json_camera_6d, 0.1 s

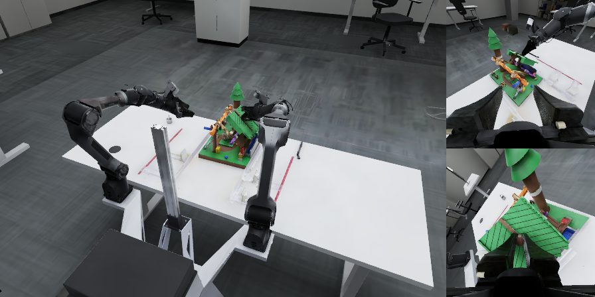R 104 -143 1356, -62 18 77, 79 20 59, 15. L -148 -163 1247, 78 18 60, 42 57 -71, 60. Camera 926, -1 -78 -62
{"right": {"position": [0.104, -0.143, 1.356], "rotation": [0.050, -0.964, 0.261, 0.785, 0.199, 0.586], "gripper": 0.015}, "left": {"position": [-0.148, -0.163, 1.247], "rotation": [0.469, -0.803, -0.366, 0.417, 0.567, -0.710], "gripper": 0.060}}

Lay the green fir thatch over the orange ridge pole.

{"right": {"position": [0.088, -0.161, 1.366], "rotation": [0.022, -0.995, 0.099, 0.725, 0.084, 0.683], "gripper": 0.000}, "left": {"position": [-0.147, -0.163, 1.247], "rotation": [0.469, -0.804, -0.366, 0.416, 0.567, -0.711], "gripper": 0.060}}
